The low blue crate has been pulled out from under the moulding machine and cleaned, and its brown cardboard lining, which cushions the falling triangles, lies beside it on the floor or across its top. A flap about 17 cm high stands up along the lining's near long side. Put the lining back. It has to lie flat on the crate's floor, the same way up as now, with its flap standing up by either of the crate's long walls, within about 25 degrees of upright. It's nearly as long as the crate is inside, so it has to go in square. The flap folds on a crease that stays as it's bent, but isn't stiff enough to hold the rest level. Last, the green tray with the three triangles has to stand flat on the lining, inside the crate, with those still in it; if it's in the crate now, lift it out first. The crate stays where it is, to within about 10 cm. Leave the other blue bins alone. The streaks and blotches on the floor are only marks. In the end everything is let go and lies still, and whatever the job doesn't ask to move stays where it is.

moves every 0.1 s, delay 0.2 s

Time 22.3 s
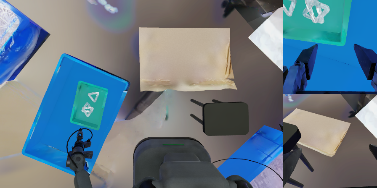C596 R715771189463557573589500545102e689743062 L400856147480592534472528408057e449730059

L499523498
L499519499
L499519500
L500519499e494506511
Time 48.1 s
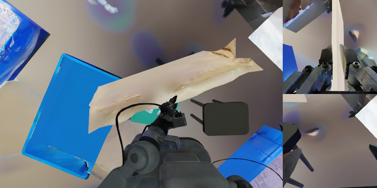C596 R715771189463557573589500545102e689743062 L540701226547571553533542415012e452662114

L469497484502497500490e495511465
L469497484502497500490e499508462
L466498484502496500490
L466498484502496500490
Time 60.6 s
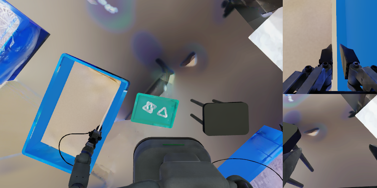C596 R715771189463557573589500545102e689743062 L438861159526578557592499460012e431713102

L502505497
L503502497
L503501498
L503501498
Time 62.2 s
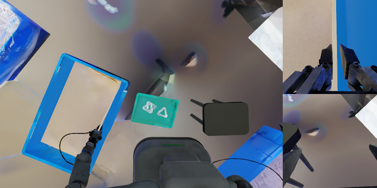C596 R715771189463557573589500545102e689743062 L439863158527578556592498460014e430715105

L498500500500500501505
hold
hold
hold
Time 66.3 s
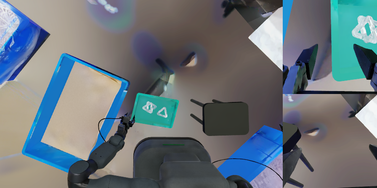C596 R715771189463557573589500545102e689743062 L494875177529585544595480476055e431731126

L504507503
L502505504
L503506504499499499500
L503506505
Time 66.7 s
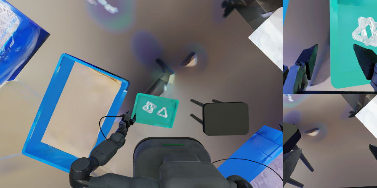C596 R715771189463557573589500545102e689743062 L495878178530585543595479476055e432734128

L503506504
L502504502
L501502502
hold
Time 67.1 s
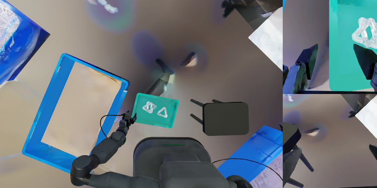C596 R715771189463557573589500545102e689743062 L496880179530585543595477477055e433736130

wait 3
L502504503
L503508504
L506517509500500499500
L507525512
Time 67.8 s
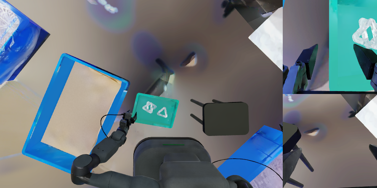C596 R715771189463557573589500545102e689743062 L497882180531585543595477477055e434739132

L508526513
L507525512
L505522510
L505519510e508518505
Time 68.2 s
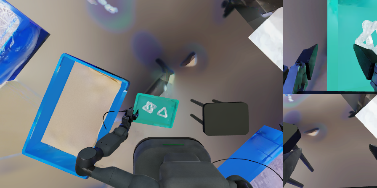C596 R715771189463557573589500545102e689743062 L501891185531585543595477478055e437746138

L503515507e506514501
L503512506
L502507502500500499460
L500502501500500499460
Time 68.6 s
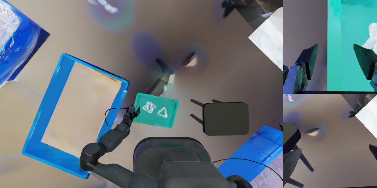C596 R715771189463557573589500545102e689743062 L503897188531585543595477478055e440752140

L499500499499500500460
L500500500499500500473
L500499501500500500486
L500499501501500500495
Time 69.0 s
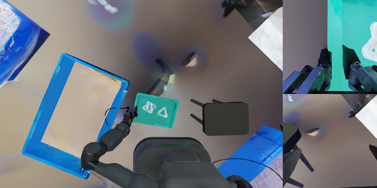C596 R715771189463557573589500545102e689743062 L503898188532585542595476478006e441753141

L500499501500500500495
L500500500500500500495
L500496500
L500493500
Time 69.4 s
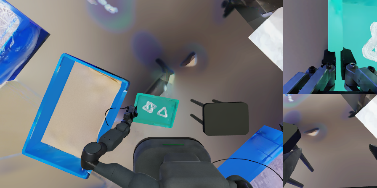C596 R715771189463557573589500545102e689743062 L503898188531585543595476478006e440752140

L501480501
L503468502500501498495
L505452505
L506443506
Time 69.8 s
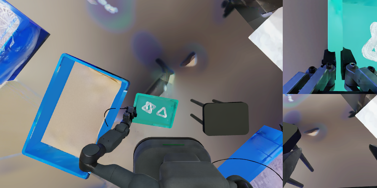C596 R715771189463557573589500545102e689743062 L501892188531585543595477478006e437747137

L508437509e485464466
L509435509e488466463
L507435509
L508436508
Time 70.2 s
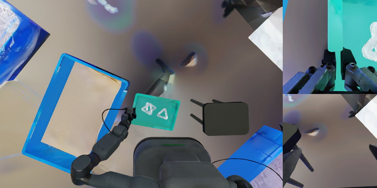C596 R715771189463557573589500545102e689743062 L500869191531585542595476478006e432733126

L508435509
L507435509
L506438509
L506441509
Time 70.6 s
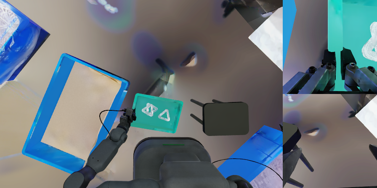C596 R715771189463557573589500545102e689743062 L500845192531585542595476478006e430720113

L506458507
L506475505e502489493
L505490502e500494501
L504496500
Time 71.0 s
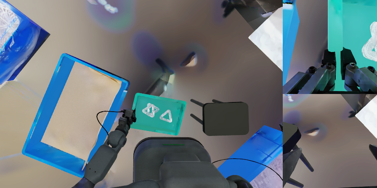C596 R715771189463557573589500545101e689743062 L501828195532585543594476478006e430713104

L504499499
L503499499
L503499500
L503499500
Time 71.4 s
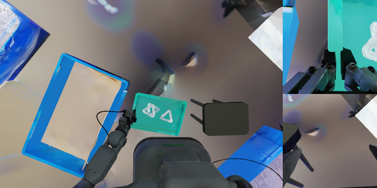C596 R715771189463557573589500545102e689743062 L501828195532585543594476478006e431712104

L503499500
L502499500
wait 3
L498499499
L496499498500499500495
L489498494500496500495
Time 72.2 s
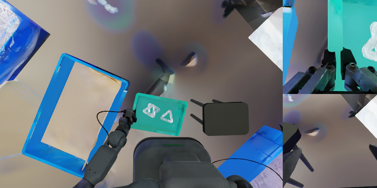C596 R715771189463557573589500545102e689743062 L502827195533584543594475477006e431711103

L483498491500495500495
L476498485499493501495
L471496482499492501495
L469495481499491500495
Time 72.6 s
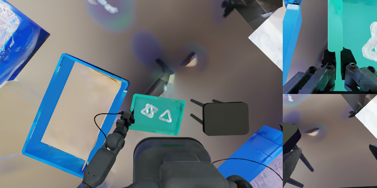C596 R715771189463557573589500545102e689743062 L495826192530584545595475484006e432707098

L468496480499491500495
L468496480499491500495e512472484
L468496480499491500495e513472486
L467496481500491501495
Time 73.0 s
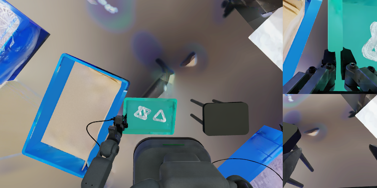C596 R715771189463557573589500545102e689743062 L483823185524584548597474496006e436697089

L465496481500491501495
L465496479499491500495
L465496481499491500495
L465496481499490501495e513479493
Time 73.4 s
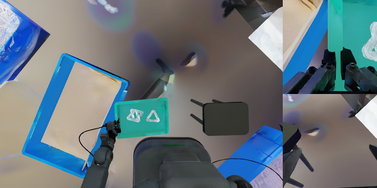C596 R715771189463557573589500545102e689743062 L470821178519584551596474508006e442688084

L465496480499490501495e513479495
L465496479499491501495
L465496480499491501495
L465498479499490501495
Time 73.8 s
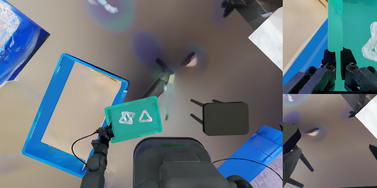C596 R715771189463557573589500545102e689743062 L458818172512584553595474520006e447681080

L466499479500490500495
L466502477500489500495
L466504477499489501495e505492501
L468507475499489501495e503494503
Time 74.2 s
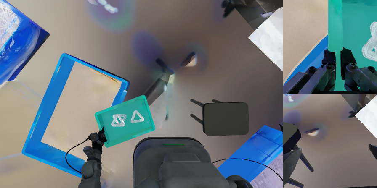C596 R715771189463557573589500545102e689743062 L445818164504584554591474533006e450677077

L469509474499489500495
L468509473499488500495
L467508474499488501495
L468507474499488501495
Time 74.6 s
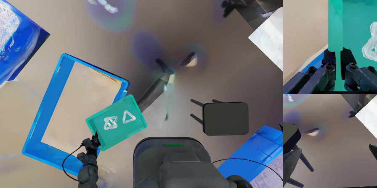C596 R715771189463557573589500545102e689743062 L433821156496584553584474547006e451676077

L468507475499488501495
L468507475500489501495e498502502
L468508474500489500495e497502503
L469510473499489500495
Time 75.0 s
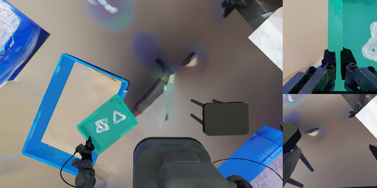C596 R715771189463557573589500545102e689743062 L421823147487584552576474560006e451677075

L468509473499488501495
L469508475499489501495
L469508475499489500495
L469509476499489500495
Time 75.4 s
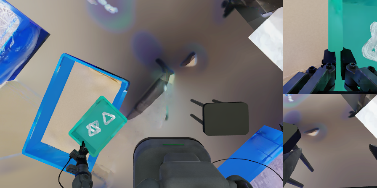C596 R715771189463557573589500545101e689743062 L410826138479585549565475572006e450679075

L469510476499489500495
L469514478499490500495e490511506
L469516479499491501495e488514508
L469519481499493501495
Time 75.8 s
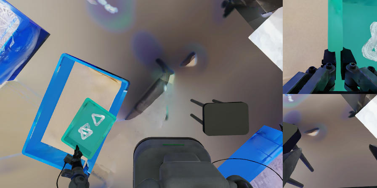C596 R715771189463557573589500545101e689743062 L398831130472585545553474581006e448683076

L469520482499493501495
L468520484500493501495
L469520484500493500495
L468520483499493501495
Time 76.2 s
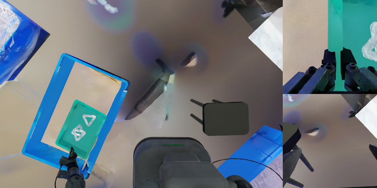C596 R715771189463557573589500545101e689743062 L387839125468585542545474586006e443691079

L468520483499493501495
L469521484499493501495
L469522483499493501495e488525514
L474524485499495500495
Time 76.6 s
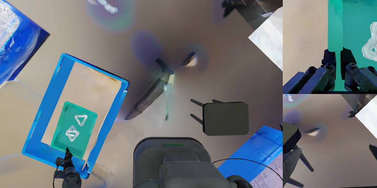C596 R715771189463557573589500545101e689743062 L376847120464585539536474590006e438700083

L478526487499496500495
L484529491499497501495
L489532493e496534501
L494535496e501537490
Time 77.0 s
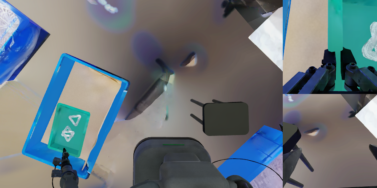C596 R715771189463557573589500545101e689743062 L368858116461585536529474592006e434711088

L495536496
L496536499
L497536499e514545472
L496535498e519547469
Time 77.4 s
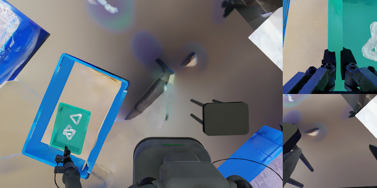C596 R715771189463557573589500545101e689743062 L367873116461585536530475592006e435726085

L494530499
L493519503
L495516500e513527490
L497516497e516528487
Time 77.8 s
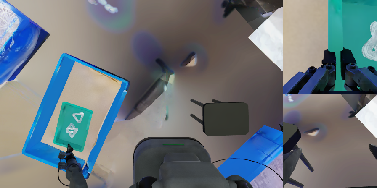C596 R715771189463557573589500545101e689743062 L367885116461585536530474592006e441742077

L496514497
L494509501
L497505500
L500506497e509513494
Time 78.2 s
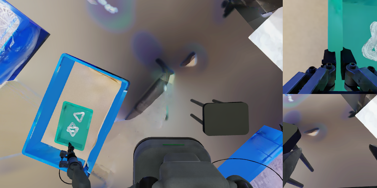C596 R715771189463557573589500545101e689743062 L366890116461585536530475592006e445751075

L499508497e511516493
L497507499
L495505500
L498504499
